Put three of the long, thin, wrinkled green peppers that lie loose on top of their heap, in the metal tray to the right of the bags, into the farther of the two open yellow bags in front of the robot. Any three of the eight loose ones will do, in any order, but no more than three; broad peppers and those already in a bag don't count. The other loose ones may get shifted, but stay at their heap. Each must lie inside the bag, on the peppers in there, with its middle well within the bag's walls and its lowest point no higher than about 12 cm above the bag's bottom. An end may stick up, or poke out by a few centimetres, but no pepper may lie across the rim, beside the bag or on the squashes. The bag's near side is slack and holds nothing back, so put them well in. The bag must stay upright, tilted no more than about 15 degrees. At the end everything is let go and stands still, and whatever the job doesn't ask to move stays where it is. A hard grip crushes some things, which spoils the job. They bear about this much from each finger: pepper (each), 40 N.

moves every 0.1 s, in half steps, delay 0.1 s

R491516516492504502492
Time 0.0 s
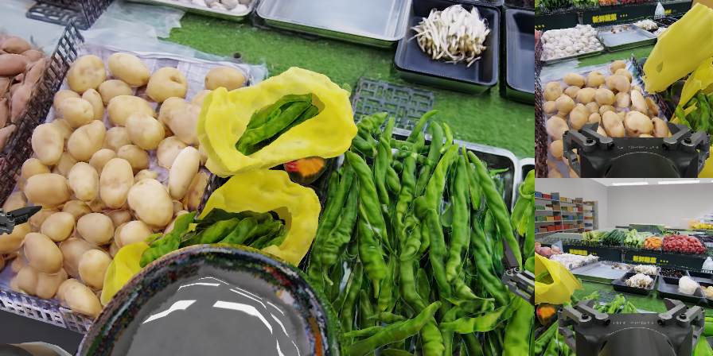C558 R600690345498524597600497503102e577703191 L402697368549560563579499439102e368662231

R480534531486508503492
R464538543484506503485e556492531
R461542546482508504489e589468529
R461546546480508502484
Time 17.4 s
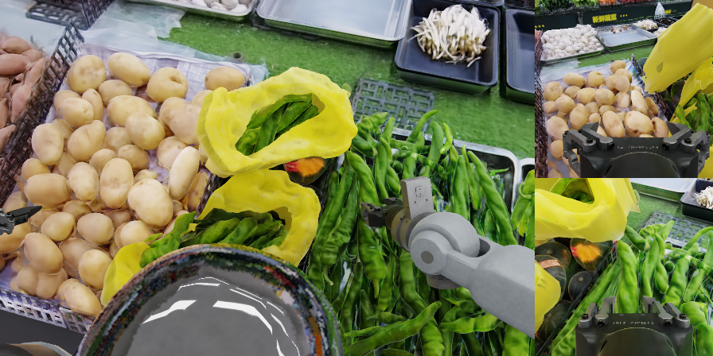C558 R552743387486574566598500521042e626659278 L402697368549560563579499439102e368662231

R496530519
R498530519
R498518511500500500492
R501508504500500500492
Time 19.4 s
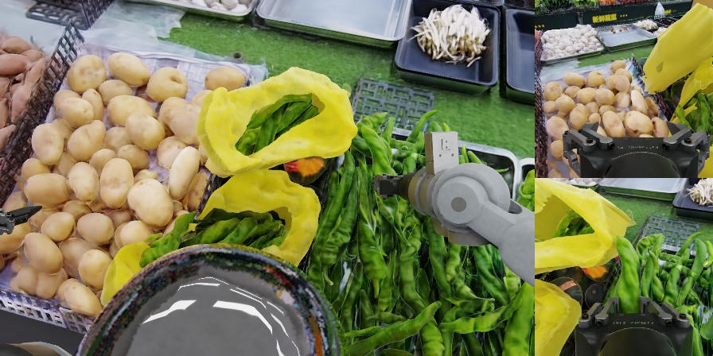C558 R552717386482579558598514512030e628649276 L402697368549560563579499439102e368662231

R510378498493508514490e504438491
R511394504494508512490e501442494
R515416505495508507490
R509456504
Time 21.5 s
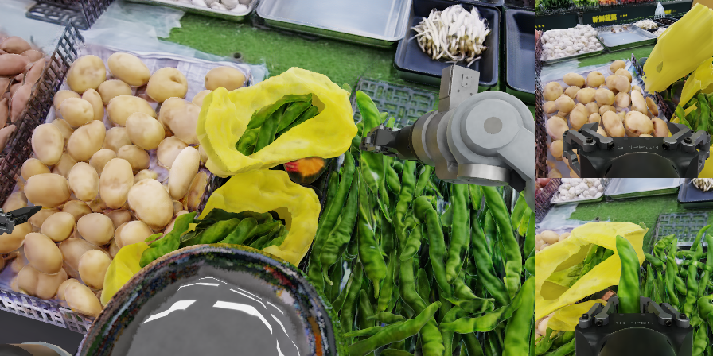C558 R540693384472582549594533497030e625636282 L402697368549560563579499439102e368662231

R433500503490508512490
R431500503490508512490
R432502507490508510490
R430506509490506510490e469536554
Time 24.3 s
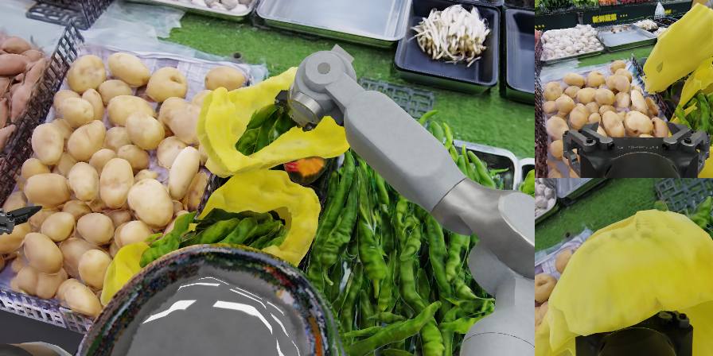C558 R511730427486589544578537450030e579668324 L402697368549560563579499439102e368662231

R497522503503504497490
R498522502503504497490
R499520504503506497490
R497518505503504497490
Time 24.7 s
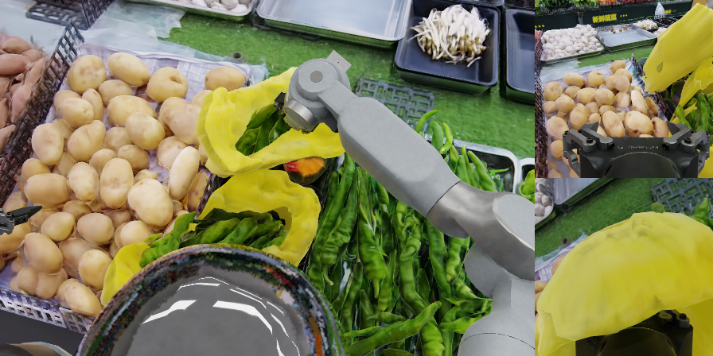C558 R511733429490588547577537448030e578669324 L402697368549560563579499439102e368662231

R496514501e497494503
R500510498e500492502
R504504499
R502504500
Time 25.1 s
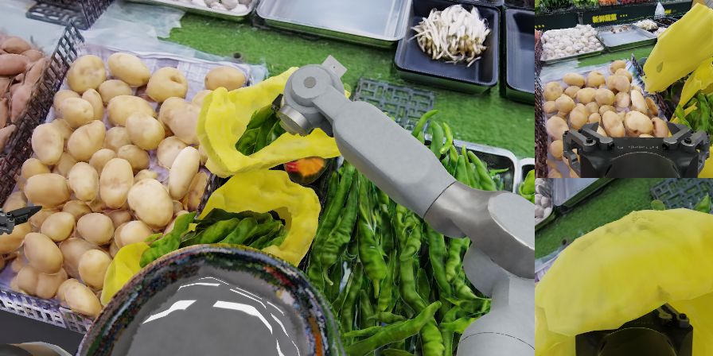C558 R510734429491587548577537447030e578669325 L402697368549560563579499439102e368662231

R502504500
R502504500
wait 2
R500502500500502500516
R500502500500502500516
R500500500500500500512
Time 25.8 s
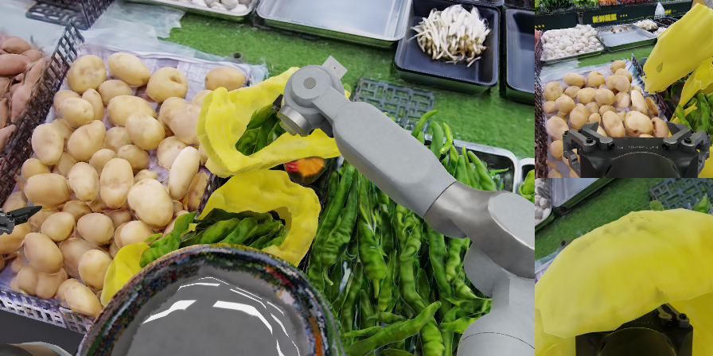C558 R511735429492587548576537447037e578668325 L402697368549560563579499439102e368662231

hold
hold
hold
hold
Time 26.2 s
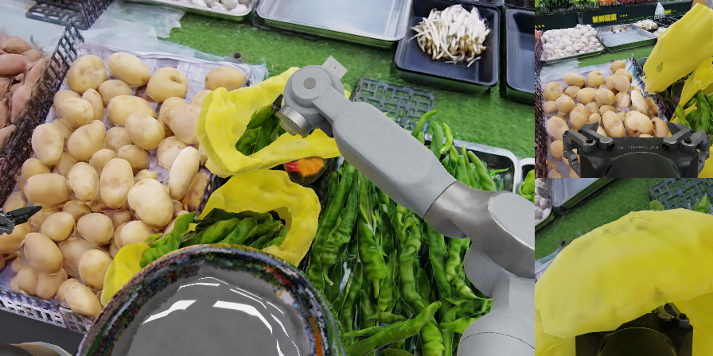C558 R511735429492587548576537447044e578668325 L402697368549560563579499439102e368662231

R498480484
R497462468
R493432450
R490414439
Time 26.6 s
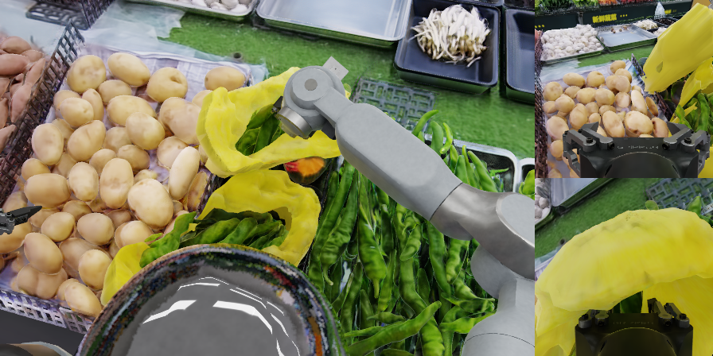C558 R511731424492588548576536446044e581667324 L402697368549560563579499439102e368662231

R489404433
R489404431
R497408431502496500500
R501412432504494499500e540446487
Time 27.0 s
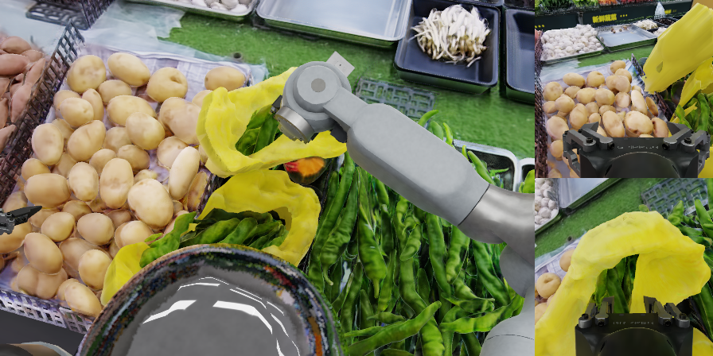C558 R510714410492588547576536446044e589662321 L402697368549560563579499439102e368662231

R520432444505494497500e547446481
R537452453504492491500
R552476460504492489500
R556482465506490488500
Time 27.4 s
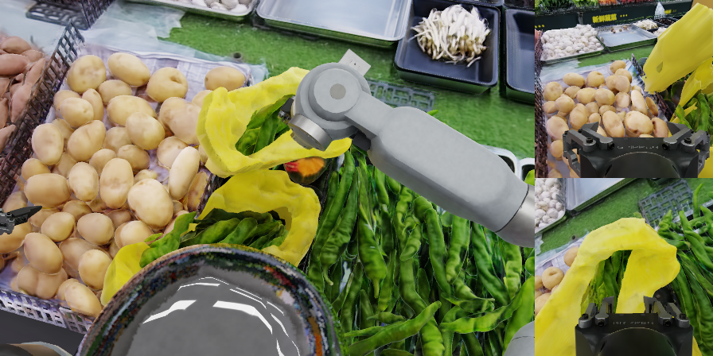C558 R515702400493587549580534451044e597653317 L402697368549560563579499439102e368662231

R563490470505490487500e552468460
R563494472505490487500e552466456
R566496473505490487496
R566498473506490488500
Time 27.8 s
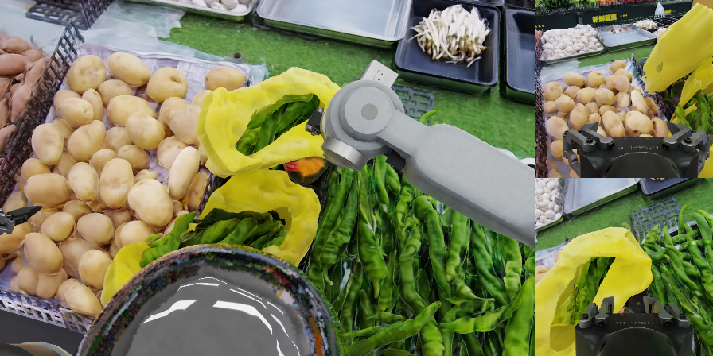C558 R527700394497586552586528457044e607649309 L402697368549560563579499439102e368662231

R565502477506490488495
R565508481505488487500e542478450
R561522488505488485500e535480453
R563530496504488483500
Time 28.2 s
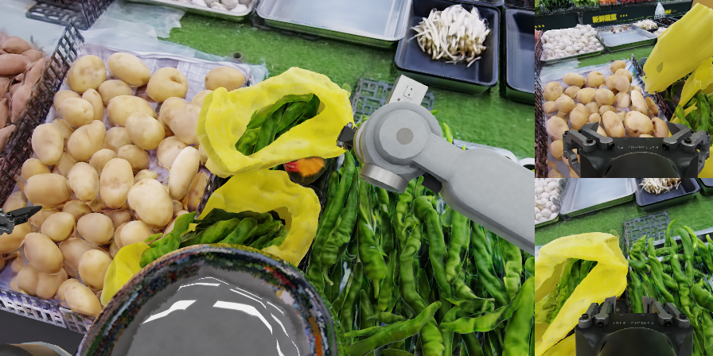C558 R540701390501583555591522466039e616647299 L402697368549560563579499439102e368662231

R550544503503488485500
R543552511503490487500
R533562517504490489500
R528564524502492489500
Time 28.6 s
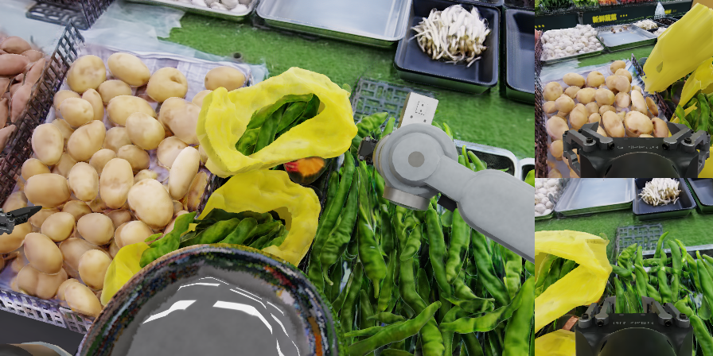C558 R550709393505581559596513475039e619648294 L402697368549560563579499439102e368662231

R524566525502492489500
R520562526502492491500
R511542512499496494500
R511534512499498494500
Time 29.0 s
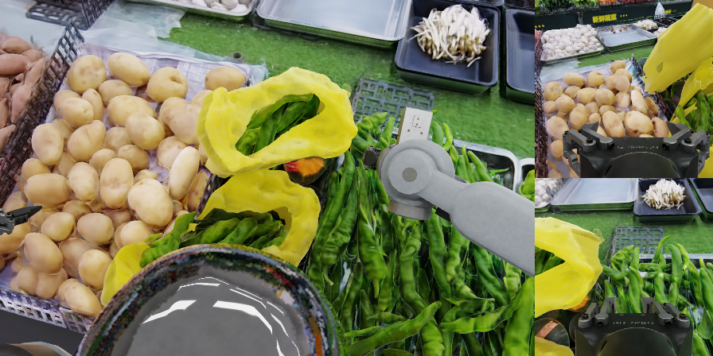C558 R554721398507579561598507480039e619652294 L402697368549560563579499439102e368662231

R508532519503496493500
R511540514501496496500
R508528508500496498500
R508520508499498496500
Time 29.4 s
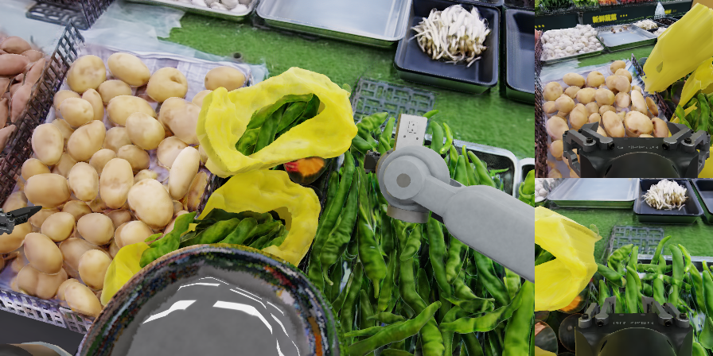C558 R556727401508578562599503483039e618654295 L402697368549560563579499439102e368662231

R506518509501498496500
R503520505
R503518505500498498500
R504514507
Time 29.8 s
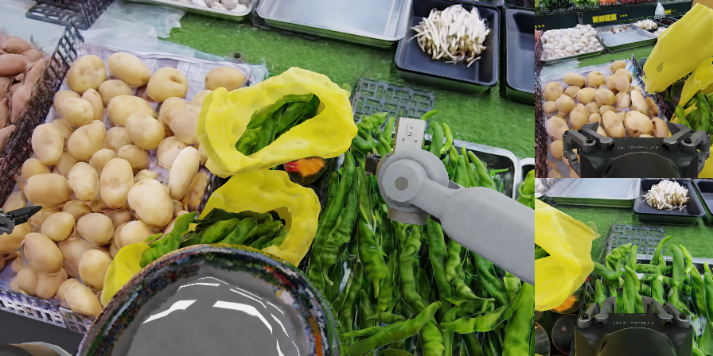C558 R557730402509578563599501485039e617655295 L402697368549560563579499439102e368662231

R503514505500498498500
R505516505502498498500
R503512503e500512498
R500506500
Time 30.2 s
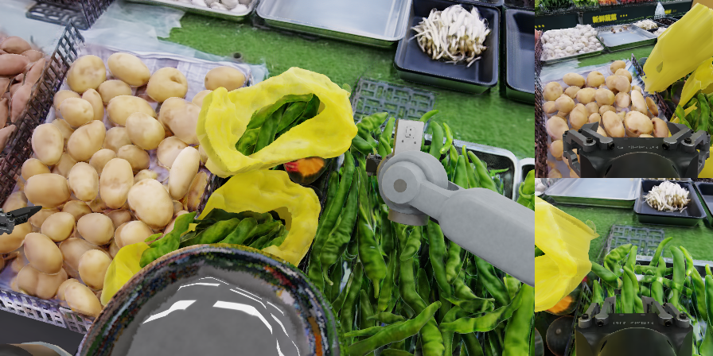C558 R558732404509577563599500486039e617656296 L402697368549560563579499439102e368662231

hold
hold
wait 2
R503520512
R503538524
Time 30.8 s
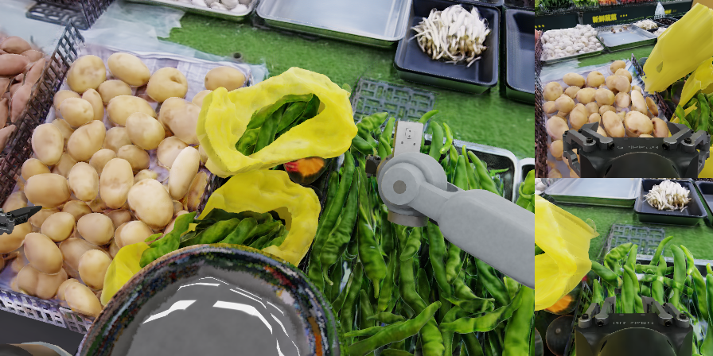C558 R558733404509577563599500486039e617657296 L402697368549560563579499439102e368662231

R504550526
R503548524
R505542521
R504536518
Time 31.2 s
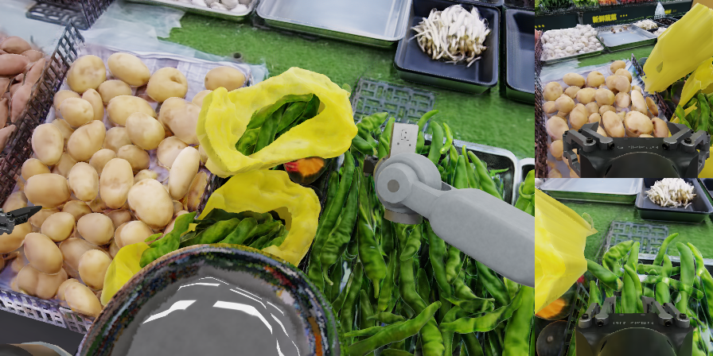C558 R559741409509577563599500486039e614660299 L402697368549560563579499439102e368662231

R504532518
R502532516e489524505
R502520510498498500492e494520501
R498508502498498500492
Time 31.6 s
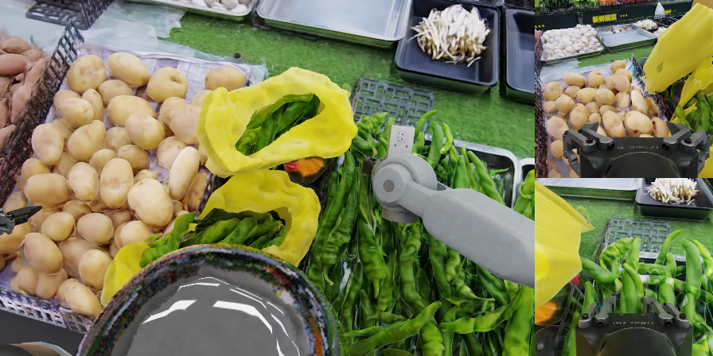C558 R559747413509577563599500486038e612663300 L402697368549560563579499439102e368662231

R502506500500500500484
R504506499500502500484
R508506498500502500484
R510508498500502498485
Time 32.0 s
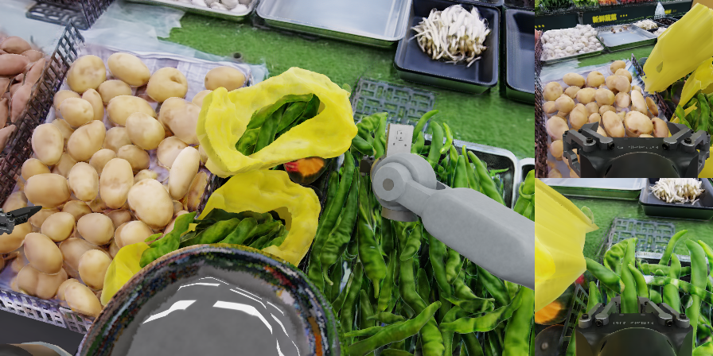C558 R558747413508577564599501487024e612664300 L402697368549560563579499439102e368662231

R510508498500502498486
R510506498500502498492
R510506498498502498492
R511484493498502498492
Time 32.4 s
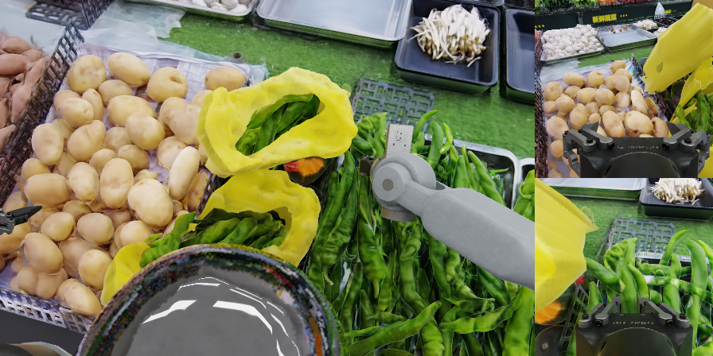C558 R558747413508577564599501487022e612664300 L402697368549560563579499439102e368662231

R510462490
R502432483500500502490
R489410480503496505490
R489402468502496508490
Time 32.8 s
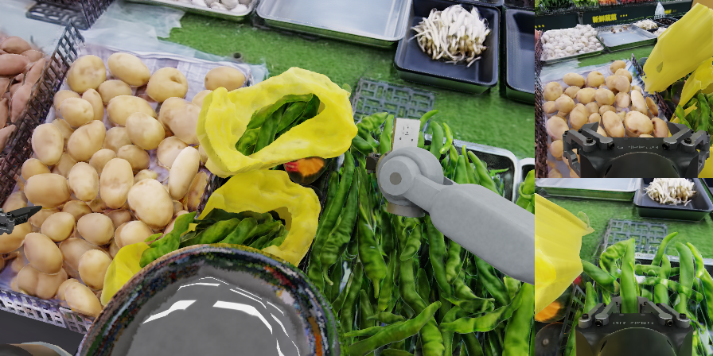C558 R560739410509578562599500486022e614661298 L402697368549560563579499439102e368662231

R488400457498496511490
R485396452499494513490
R487396452501494512490
R487398450498494511490
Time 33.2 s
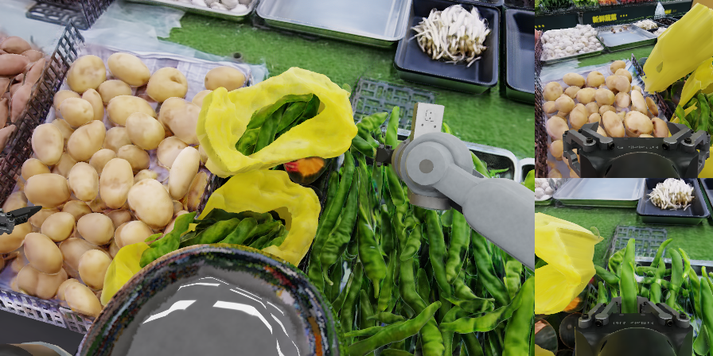C558 R559721401501580560599507488022e621653290 L402697368549560563579499439102e368662231

R487398452498494511490
R488398456501494512490
R490404453500496510490
R491420461500496508490
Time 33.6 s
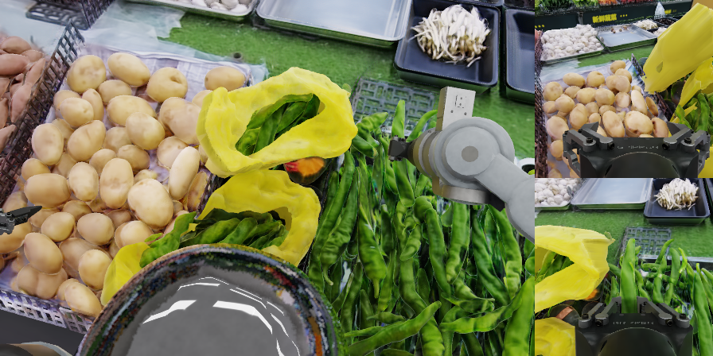C558 R557703390493582557598515491022e626646282 L402697368549560563579499439102e368662231

R492432471501496506490
R497462484
R495482495
R495496497
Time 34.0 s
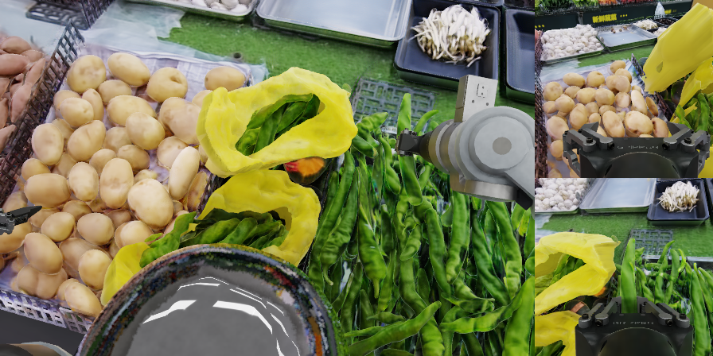C558 R556693385489581557598518492022e627642277 L402697368549560563579499439102e368662231

R496496499
R496496499
R496496499
R498498500
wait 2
R474500502497498505490
R449500501496498509490
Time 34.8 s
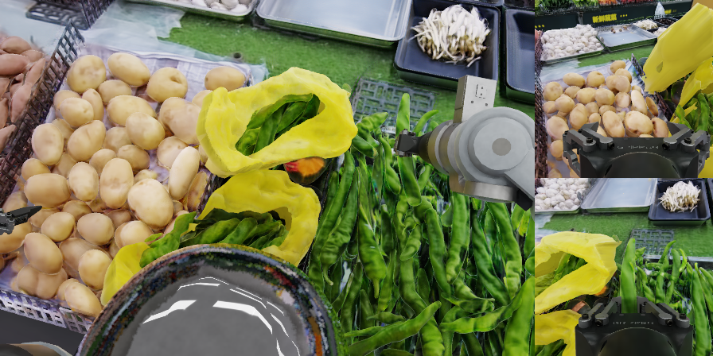C558 R555693385488581557598519493022e627642278 L402697368549560563579499439102e368662231

R433498501494500510490
R431500501494500510490
R427498502494498510490
R429502502492498510490
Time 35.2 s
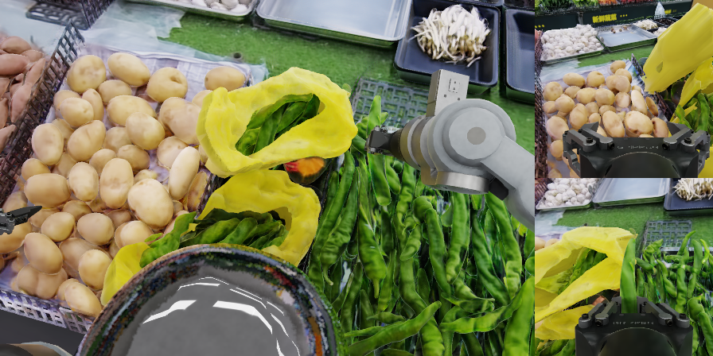C558 R542693385482583553596526492022e624642286 L402697368549560563579499439102e368662231

R427500502492498510490
R429500504494500510490
R430502506494500510490
R428506506492498510490e464524551
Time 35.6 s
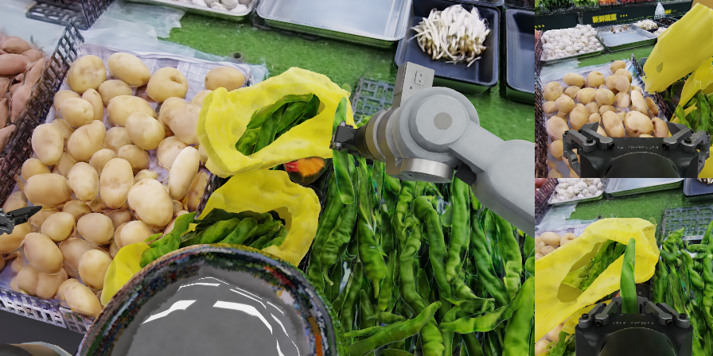C558 R527693385476584549594532491022e618642295 L402697368549560563579499439102e368662231

R432514515488500509490e459532556
R433520523486502511490
R445526539488504509490
R458532548487504507490
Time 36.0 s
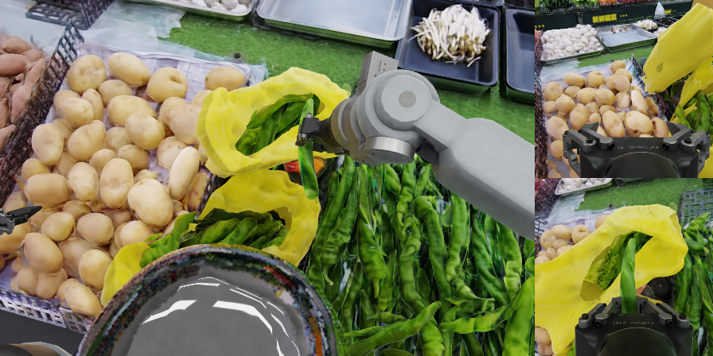C558 R513695388470585543592538489022e610646305 L402697368549560563579499439102e368662231

R473540555485504505490e449538548
R484546559484506503490e448544542
R491546561484508503490
R495544561486506501490
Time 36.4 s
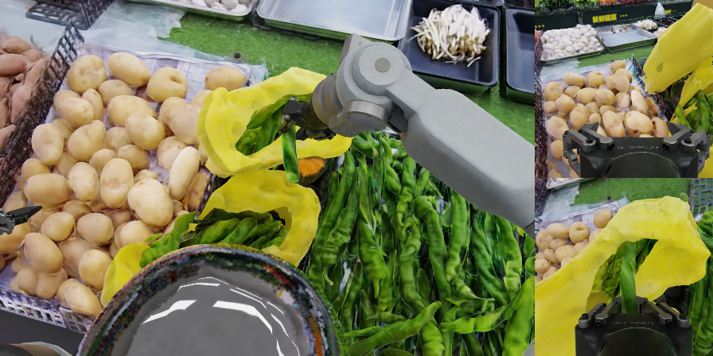C558 R508702399468588535590540482022e601651314 L402697368549560563579499439102e368662231

R499544562488508501490
R499548562490508500490e446532533
R499552558494512499490e450540525
R496552554498516500490
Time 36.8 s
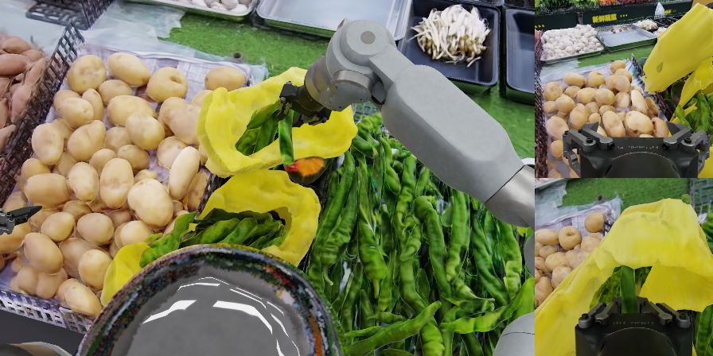C558 R508710411470590531589538475022e591655321 L402697368549560563579499439102e368662231

R495554552508520498490
R498556546511522495490
R494542520505512497490
R493534516505510497490e482534500
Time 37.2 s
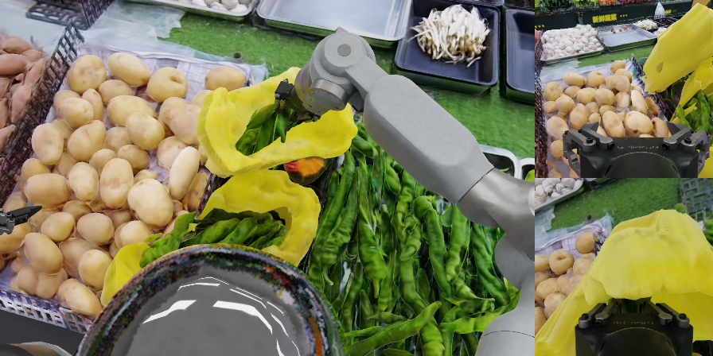C558 R507719421476589539586538466022e585661323 L402697368549560563579499439102e368662231

R499532525509516496490e484536500
R491538516508514498490
R493528514508510498490
R495520505504506499490
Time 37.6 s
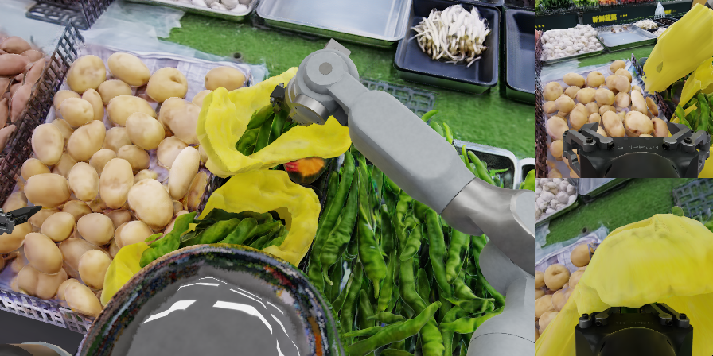C558 R507724426482586547583539460022e582666324 L402697368549560563579499439102e368662231

R495516503504504499490
R495516507504504499490
R495518505503504497490
R495518507503506497490
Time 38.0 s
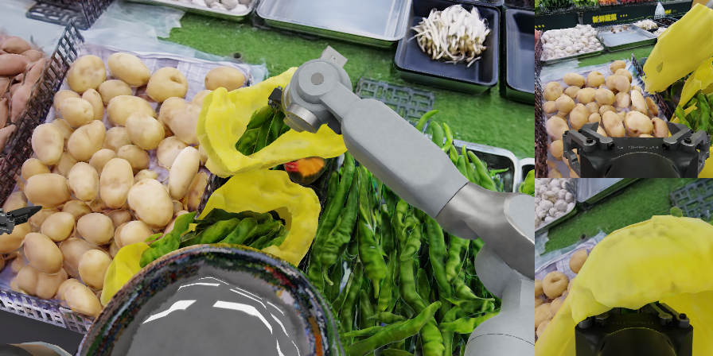C558 R507727428485585551581540458022e581668323 L402697368549560563579499439102e368662231

R497518507504506499490
R497518507502504500490
R498514502e497494503
R498508500e499492504
